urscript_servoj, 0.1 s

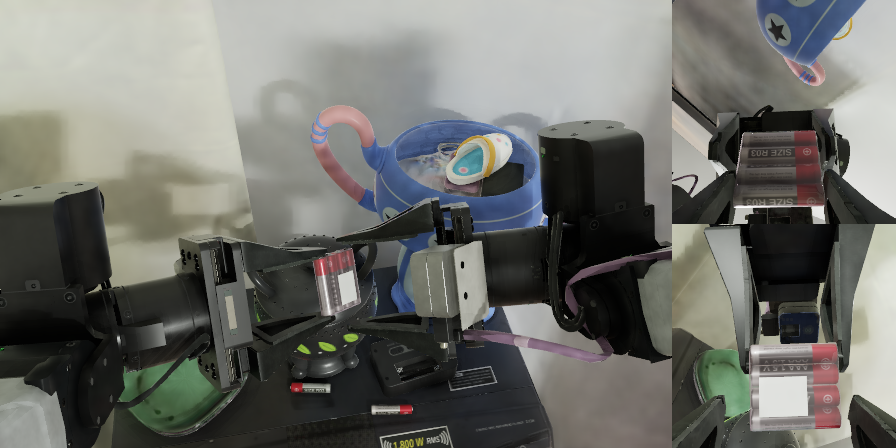R joints 10 82 32 20 -71 -77, 261 10 252, 10 98 -16, 69 5 73, 63. L joints 0 62 27 2 66 -98, 251 47 265, 34 -91 -23, 66 6 75, 44. Camera -38 38 652, 67 -2 -74, -7 -100 -3
servoj([0.1831, 1.4340, 0.5537, 0.3414, -1.2444, -1.3386]) # right
rq_move(76) # right
servoj([0.0015, 1.0844, 0.4659, 0.0310, 1.1445, -1.7129]) # left
rq_move(131) # left

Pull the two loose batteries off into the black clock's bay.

servoj([0.1906, 1.4316, 0.5641, 0.3469, -1.2253, -1.3436]) # right
rq_move(75) # right
rq_move(162) # left
